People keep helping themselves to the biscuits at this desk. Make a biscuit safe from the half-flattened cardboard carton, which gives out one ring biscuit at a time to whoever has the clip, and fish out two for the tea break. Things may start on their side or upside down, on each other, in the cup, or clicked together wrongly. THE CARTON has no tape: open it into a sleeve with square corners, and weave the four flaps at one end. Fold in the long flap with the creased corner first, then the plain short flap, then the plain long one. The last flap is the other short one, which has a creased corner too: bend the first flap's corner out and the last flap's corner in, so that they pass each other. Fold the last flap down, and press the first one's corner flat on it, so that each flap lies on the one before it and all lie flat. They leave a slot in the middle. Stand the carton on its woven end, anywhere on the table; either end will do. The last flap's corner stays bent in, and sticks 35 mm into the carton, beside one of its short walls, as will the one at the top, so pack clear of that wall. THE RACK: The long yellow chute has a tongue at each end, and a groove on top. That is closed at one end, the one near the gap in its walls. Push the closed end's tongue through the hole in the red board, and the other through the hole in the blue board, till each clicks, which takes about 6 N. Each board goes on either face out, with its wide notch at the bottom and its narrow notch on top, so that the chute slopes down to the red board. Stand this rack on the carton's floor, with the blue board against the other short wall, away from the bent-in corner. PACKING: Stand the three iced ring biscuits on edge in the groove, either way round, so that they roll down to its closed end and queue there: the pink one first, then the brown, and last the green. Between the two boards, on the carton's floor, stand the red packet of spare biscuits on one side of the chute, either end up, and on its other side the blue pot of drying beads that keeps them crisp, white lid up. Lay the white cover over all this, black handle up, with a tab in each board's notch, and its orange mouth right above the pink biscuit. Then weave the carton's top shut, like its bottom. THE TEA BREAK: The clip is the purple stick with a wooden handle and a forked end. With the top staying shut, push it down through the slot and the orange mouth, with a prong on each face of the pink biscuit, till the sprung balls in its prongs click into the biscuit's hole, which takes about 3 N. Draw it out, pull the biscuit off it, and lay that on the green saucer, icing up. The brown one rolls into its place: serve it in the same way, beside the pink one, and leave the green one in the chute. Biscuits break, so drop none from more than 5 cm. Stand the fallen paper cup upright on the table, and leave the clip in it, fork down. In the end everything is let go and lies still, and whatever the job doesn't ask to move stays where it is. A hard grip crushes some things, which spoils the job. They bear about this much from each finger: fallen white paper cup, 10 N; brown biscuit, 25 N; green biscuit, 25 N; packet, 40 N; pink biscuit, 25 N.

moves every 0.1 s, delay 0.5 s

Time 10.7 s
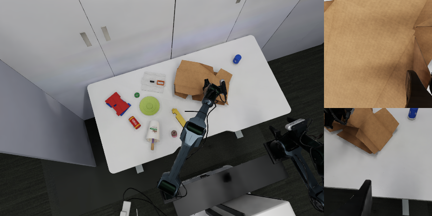C574 R640777313466567567591504542094 L566831369503595531520530407017

R482479526492505504490 L474495512506490498500
R478477532491505504495 L472494515508487497500
R484483524494504504500 L479495513506490498500
R483486525494505504490 L478495512507490497500
